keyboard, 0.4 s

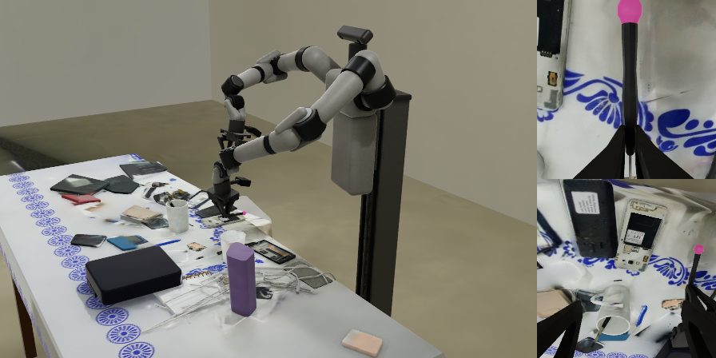R -130 634 1974, -15 98 -12, 68 1 -74, 74. L -146 786 1802, 7 99 13, 67 5 -74, 7. Camera 865, 0 34 94, 100 0 0

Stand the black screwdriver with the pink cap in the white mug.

L> a2 r26 w8 k6 e9 j11 x7
